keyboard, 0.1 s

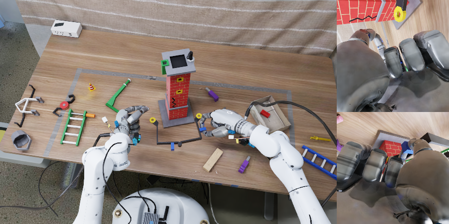R 134 984 454, -50 86 -7, 16 1 -99, 9, tips -43 -153 230, -44 -169 230, -20 -142 135, 1 -143 131, 21 -149 124. L -81 930 527, 82 30 49, -51 77 38, 0, tips -57 161 213, -58 167 214, -32 149 122, -11 151 120, 9 156 112. Camera 1116, 0 88 48, 100 0 0

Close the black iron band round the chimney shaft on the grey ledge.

R> a2 r2 w6 x9
